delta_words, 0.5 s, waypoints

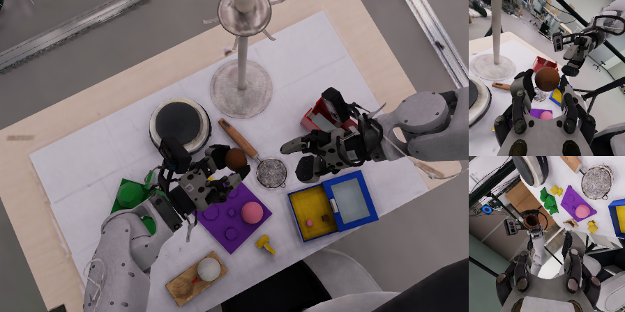R 109 846 146, -85 51 -12, 50 72 -48, 61. L 4 849 143, 79 8 61, 56 -51 -65, 48. Camera 1024, 0 98 18, 100 0 0

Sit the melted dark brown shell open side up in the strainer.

R left 32 up 27 away 3 tipnear 2 ccw 6 tipleft 16 open 1 L right 26 up 26 near 20 tipaway 8 ccw 1 tipright 16 close 5
